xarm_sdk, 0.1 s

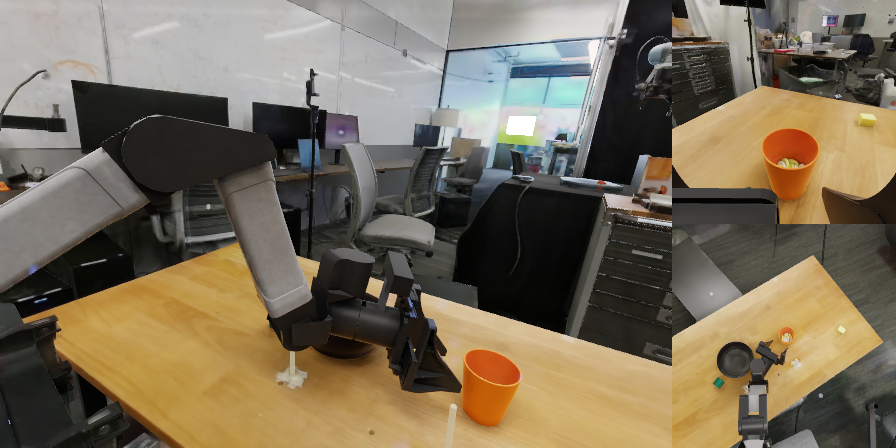R 517 -281 69, 61 -78 -16, -79 -62 3, 74. Camera 94 -414 401, 73 62 -29, 66 -75 6
arm.set_servo_cartesian([517.5, -280.8, 69.2, 170.1, -80.5, -42.1])
arm.set_gripper_position(850)

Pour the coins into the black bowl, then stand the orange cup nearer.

arm.set_servo_cartesian([514.7, -283.4, 52.2, 175.0, -80.5, -48.4])
